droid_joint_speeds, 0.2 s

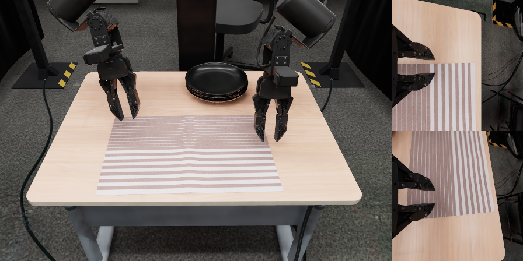R joints 2 -27 15 -97 -65 57 -30, 364 -205 62, 32 18 -93, -1 -98 -20, 33. L joints -15 18 -24 -80 55 57 36, 439 187 46, 35 0 -94, 1 -100 1, 34. Camera 1074 -10 607, -76 0 -65, 1 100 0

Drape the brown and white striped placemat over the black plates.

[-0.44, 0.16, 0.05, 0.39, 0.39, 0.22, 0.03, 0.69, -0.03, -0.02, -0.06, 0.13, -0.07, -0.09, -0.09, 0.69]
